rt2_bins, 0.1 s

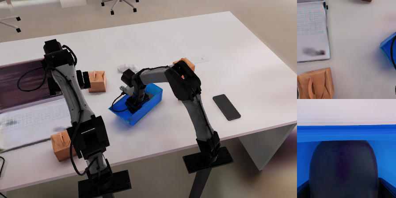R 368 17 22, 15 11 -98, 57 -82 -1, 67. L 275 277 314, 48 0 -88, 2 -100 1, 98. Camera -430 149 938, 67 -17 -73, -25 -97 -1

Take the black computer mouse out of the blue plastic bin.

0 128 128 130 128 128 128 115 128 128 128 128 128 128 0
